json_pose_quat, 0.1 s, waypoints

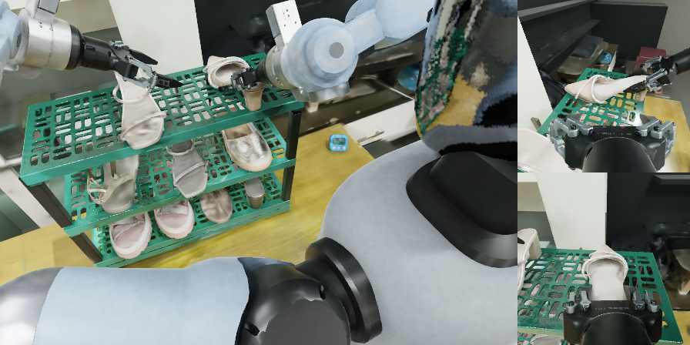R 492 21 502, 81 3 -58, 4 -100 0, 59. L 512 177 547, 18 -81 -56, -98 -22 0, 102. Camera -70 266 887, 59 -29 -75, -44 -90 0
{"right": {"position": [0.492, 0.021, 0.502], "rotation": [0.008, -0.888, -0.021, -0.459], "gripper": 0.059}, "left": {"position": [0.512, 0.177, 0.547], "rotation": [0.294, 0.690, -0.553, 0.364], "gripper": 0.102}}

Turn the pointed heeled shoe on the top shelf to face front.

{"right": {"position": [0.492, 0.021, 0.513], "rotation": [0.007, -0.887, -0.020, -0.460], "gripper": 0.020}, "left": {"position": [0.511, 0.177, 0.548], "rotation": [0.293, 0.689, -0.552, 0.365], "gripper": 0.103}}
